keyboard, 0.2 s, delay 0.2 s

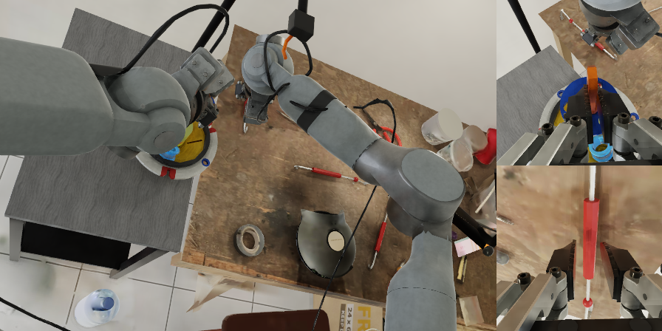R 447 894 557, 29 89 34, -96 29 8, 24. L 249 673 401, 48 71 52, 73 0 -68, 6. Camera 926, 42 84 35, 90 -44 0

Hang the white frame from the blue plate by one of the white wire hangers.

R> d1 f4 w1 x1 L> x6
